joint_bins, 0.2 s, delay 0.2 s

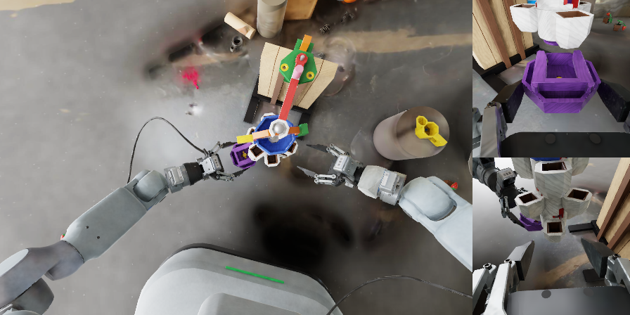R joints -17 36 -68 84 44 19 -26, 377 -67 194, 17 85 -50, 98 -19 0, 65. L joints 67 -49 13 -70 -24 -30 25, 348 105 104, 52 -78 -34, -83 -56 0, 84. Camera 289 69 967, 5 7 -100, 23 -97 -5

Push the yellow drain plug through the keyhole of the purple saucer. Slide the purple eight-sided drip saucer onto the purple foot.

127 135 128 124 127 126 131 167 128 128 128 128 128 128 128 108
